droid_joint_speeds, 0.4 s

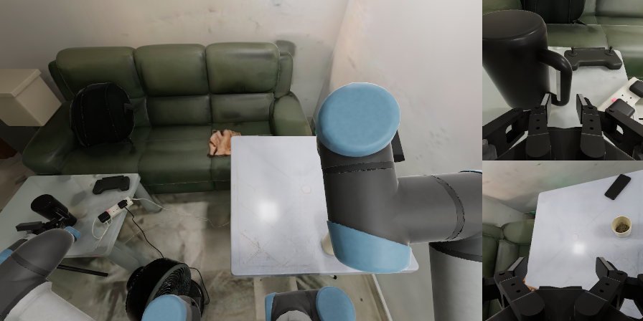R joints -177 -125 88 -83 -112 86, 266 -196 883, 49 -35 -80, -86 -10 -49, 85. L joints -119 -18 70 -181 -134 40, 447 958 191, 83 5 -56, 7 -100 1, 33. Camera -43 27 1259, 62 -2 -78, -4 -100 0

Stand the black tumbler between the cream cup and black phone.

[0.00, 0.00, 0.00, 0.00, 0.00, 0.00, 0.00, -0.08, 0.08, -0.16, 0.02, 0.05, -0.08, 0.61]
